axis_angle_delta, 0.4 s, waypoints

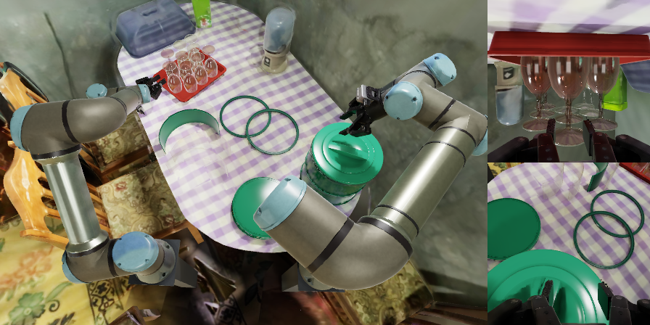R 401 -339 324, 12 42 -90, 99 -7 10, 53. L 770 381 120, 78 -63 0, 63 78 0, 34. Camera -140 -28 1071, 46 1 -89, 3 -100 0

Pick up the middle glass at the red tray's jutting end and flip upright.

right position: 8.9 11.4 0.8; rotation: -0.35 -0.31 0.88 26.3; gripper: 6.5
left position: 3.9 -2.9 -0.3; rotation: 0.32 0.94 0.15 0.1; gripper: 3.0
